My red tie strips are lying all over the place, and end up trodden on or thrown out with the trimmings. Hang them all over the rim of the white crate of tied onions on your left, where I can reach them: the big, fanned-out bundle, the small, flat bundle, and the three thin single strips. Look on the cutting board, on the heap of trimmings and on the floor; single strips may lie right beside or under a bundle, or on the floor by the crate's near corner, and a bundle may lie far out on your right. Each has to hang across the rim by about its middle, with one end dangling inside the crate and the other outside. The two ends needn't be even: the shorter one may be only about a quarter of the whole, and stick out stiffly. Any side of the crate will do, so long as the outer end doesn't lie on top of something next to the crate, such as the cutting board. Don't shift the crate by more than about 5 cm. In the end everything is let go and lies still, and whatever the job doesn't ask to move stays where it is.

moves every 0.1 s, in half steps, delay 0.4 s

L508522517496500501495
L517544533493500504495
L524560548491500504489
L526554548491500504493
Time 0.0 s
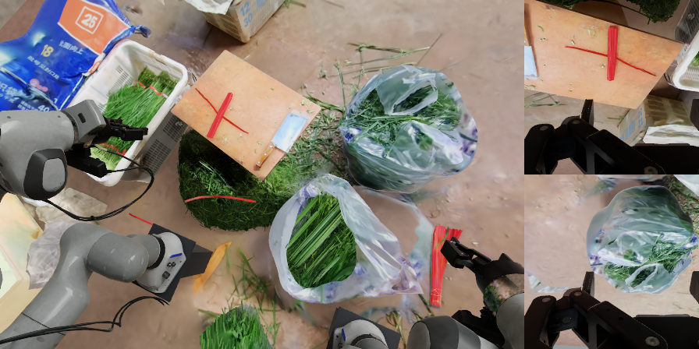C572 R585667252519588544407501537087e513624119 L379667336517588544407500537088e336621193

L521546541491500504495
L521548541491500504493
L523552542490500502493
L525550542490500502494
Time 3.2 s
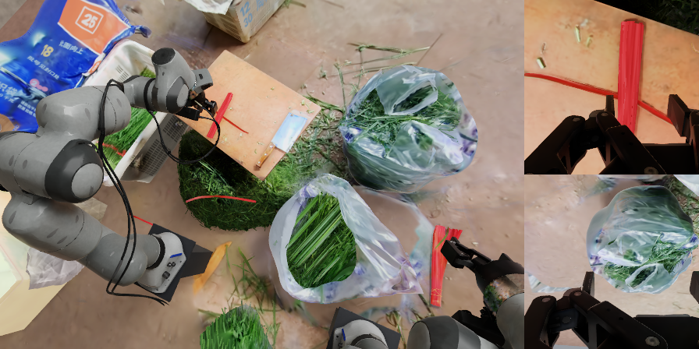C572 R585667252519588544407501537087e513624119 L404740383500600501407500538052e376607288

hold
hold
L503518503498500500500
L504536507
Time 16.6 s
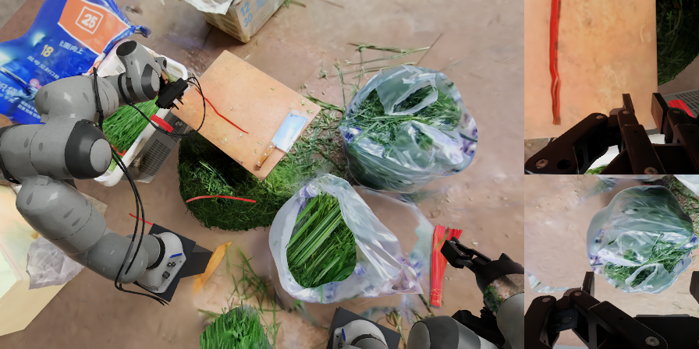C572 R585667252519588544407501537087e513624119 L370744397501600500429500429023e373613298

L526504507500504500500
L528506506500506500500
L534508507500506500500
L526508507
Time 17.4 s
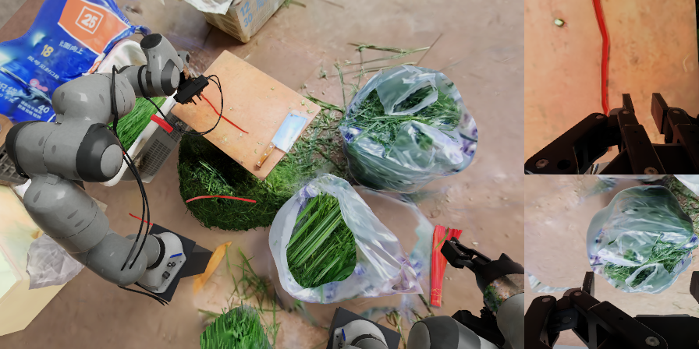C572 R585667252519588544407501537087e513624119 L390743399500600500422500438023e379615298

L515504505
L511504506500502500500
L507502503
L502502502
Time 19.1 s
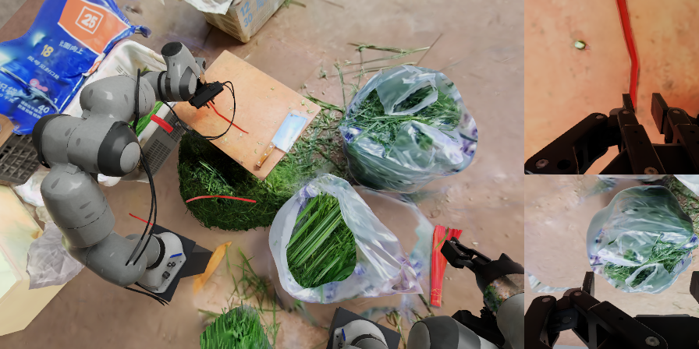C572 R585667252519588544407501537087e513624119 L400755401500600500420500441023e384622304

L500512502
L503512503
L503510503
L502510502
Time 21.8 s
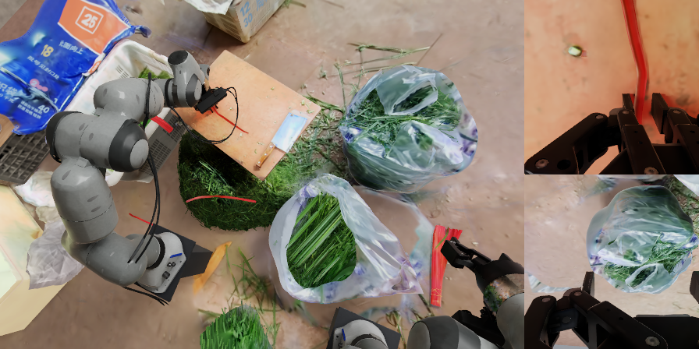C572 R585667252519588544407501537087e513624119 L400765401500600500420500441021e385628308

hold
hold
hold
hold
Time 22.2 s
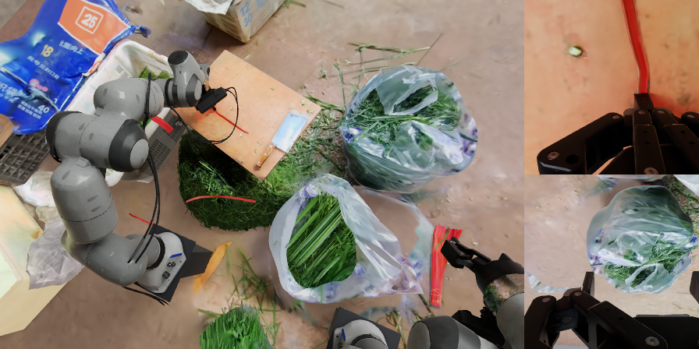C572 R585667252519588544407501537087e513624119 L401765401500600500419500441001e385628308

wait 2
L500470498
L500442498
L497404495
L492390493498498502500
L483388489498492502500
L475390487498490502500
L463394481500490500500
L457396480500490500500
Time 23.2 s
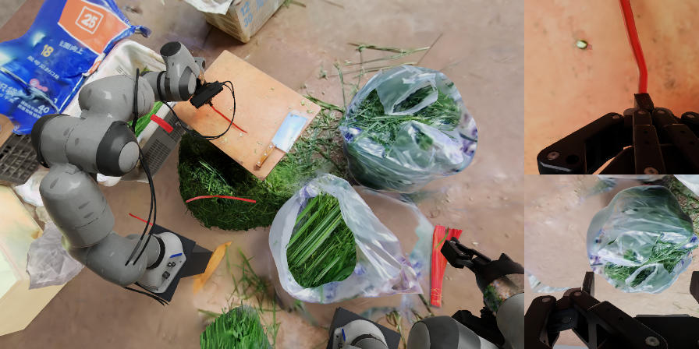C572 R585667252519588544407501537087e513624119 L400751401501600500419501441001e383621303

L443410473498490500500
L435422471498490502500
L459460480500494502500
L488488492
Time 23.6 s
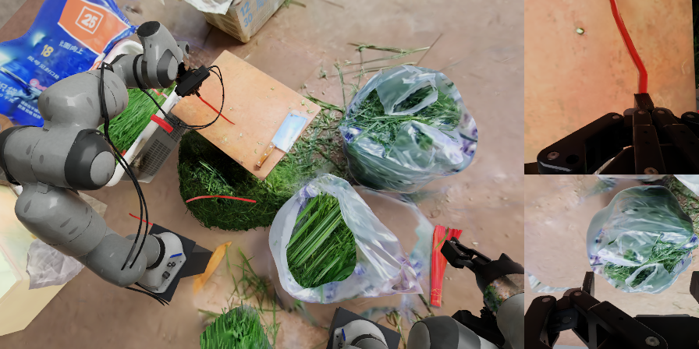C572 R585667252519588544407501537087e513624119 L394729399501600500424501436001e377610292

L508508500
L503504505
L498494502
L500494502
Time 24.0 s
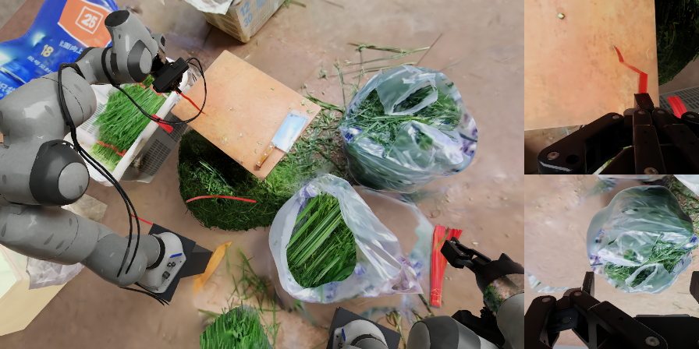C572 R585667252519588544407501537087e513624119 L383715394500600500427500431001e371604284

hold
hold
hold
hold
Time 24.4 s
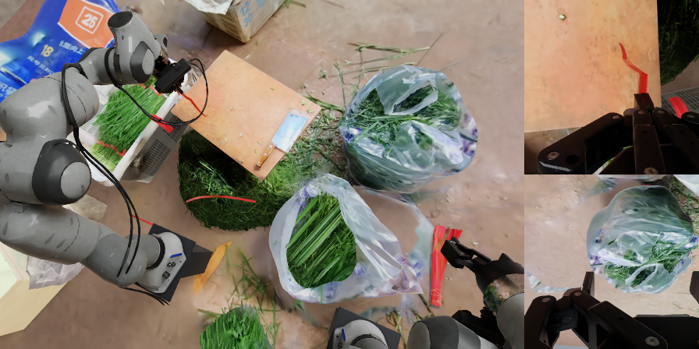C572 R585667252519588544407501537087e513624119 L385716394500600500427500432001e371604284

L473498489500496500500
L446494479500494500500
L428494468500494498500
L432494469502494498500
L439500472500494500500
L437504474500494502500
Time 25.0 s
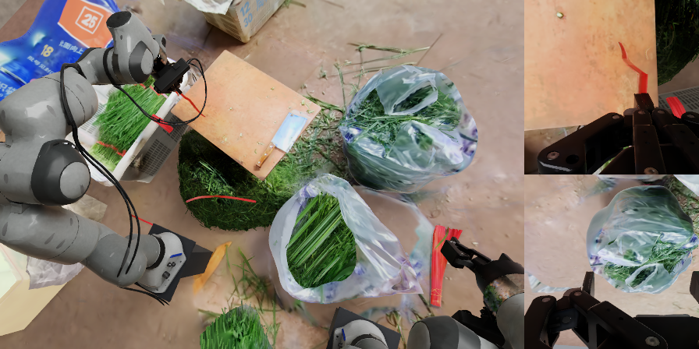C572 R585667252519588544407501537087e513624119 L383716394500600500428500431001e371604284

L435504473500494500500
L435506473
L441518474502496500500
L446530477502494500500
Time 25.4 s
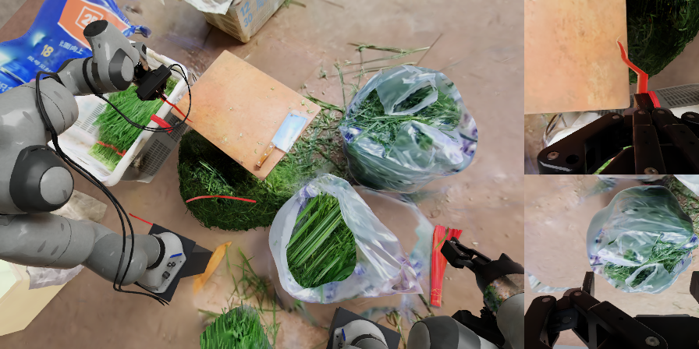C572 R585667252519588544407501537087e513624119 L369715388500600499432500427001e366601278

L448538478502494500500
L449544482502494500500
L456552487502494500500
L461558488502494500500
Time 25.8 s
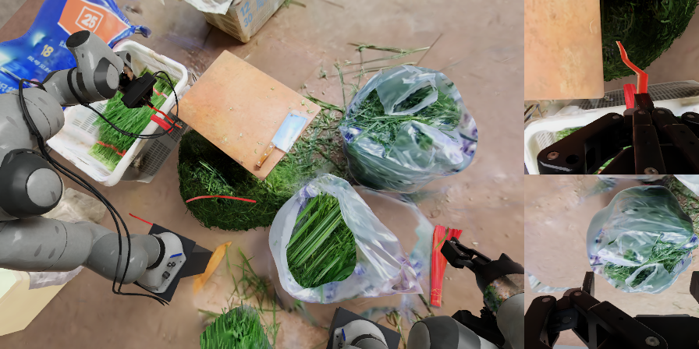C572 R585667252519588544407501537087e513624119 L354718382500600499435499424001e361600275

L457554499502494500500
L448546507500494498500
L450544513500494498500
L446532526500494500500
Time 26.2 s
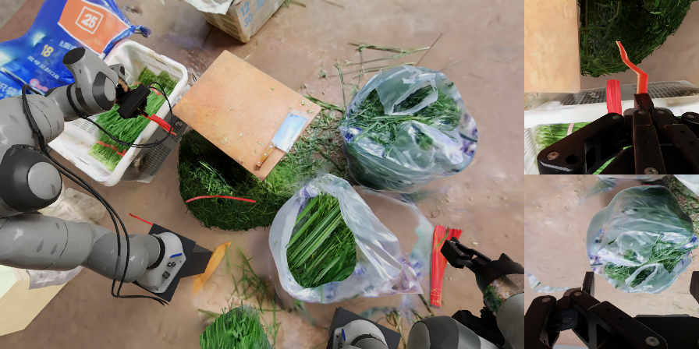C572 R585667252519588544407501537087e513624119 L344727378500600500439499421001e360600277

L446520534
L440512537502496500500
L442510537
L443508541
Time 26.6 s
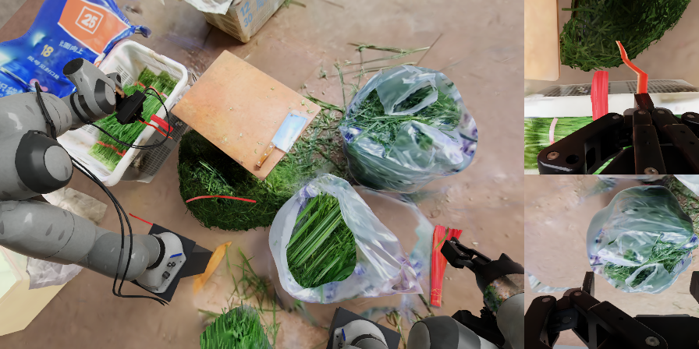C572 R585667252519588544407501537087e513624119 L335736378500600499443499418001e361603284

L446504542
L462532531
L479560517
L490566512
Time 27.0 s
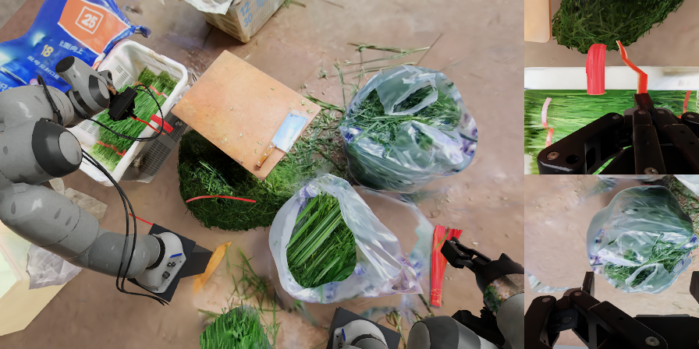C572 R585667252519588544407501537087e513624119 L321739386499600500445500416001e359609294

L496562509
L506558501
L511564496
L506546499
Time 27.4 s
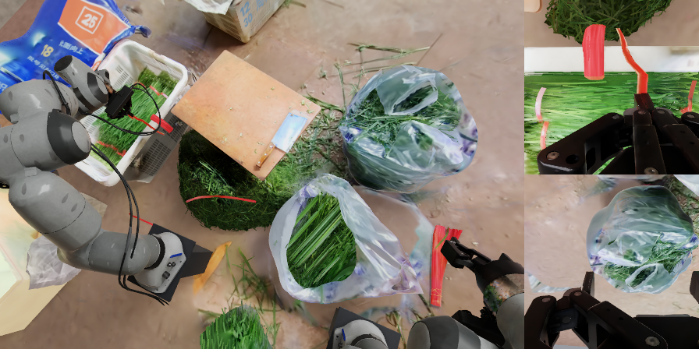C572 R585667252519588544407501537087e513624119 L314747391500600499445499416001e358615302

L502532500
L502526500
L503534497
L504532499
